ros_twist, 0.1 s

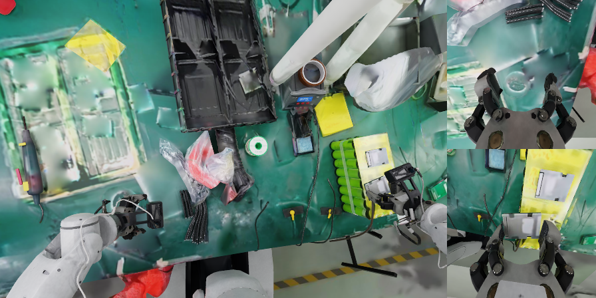R 340 -423 207, 32 11 -94, 33 -94 0, 76. L 270 304 100, 4 -40 -92, -100 -9 0, 94. Camera 444 192 965, 2 -16 -99, 0 -99 16

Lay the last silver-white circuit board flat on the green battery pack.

right_twist: {linear: {x: -0.012, y: -0.086, z: -0.030}, angular: {x: 0.05, y: -0.01, z: -0.18}}
right_gripper: {position: 0.036}
left_twist: {linear: {x: 0.000, y: 0.000, z: 0.000}, angular: {x: 0.00, y: 0.00, z: 0.00}}
left_gripper: {position: 0.094}
